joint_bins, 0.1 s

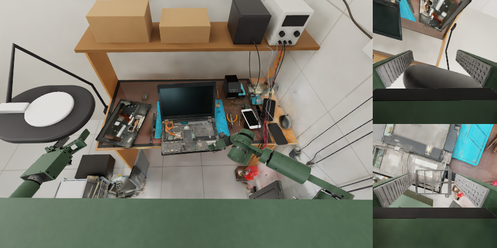R joints 125 -87 26 70 19 -67 -144, 537 -179 31, 34 14 -93, 38 -92 0, 85. L joints -58 -15 157 -140 83 80 48, 447 435 303, 93 -1 -36, -10 96 -28, 85. Torso joints 319. Base. Camera 117 0 866, 56 0 -83, 0 -100 1

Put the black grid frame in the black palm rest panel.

128 128 128 127 128 129 128 255 128 128 128 128 128 128 128 255 128 128 128 128
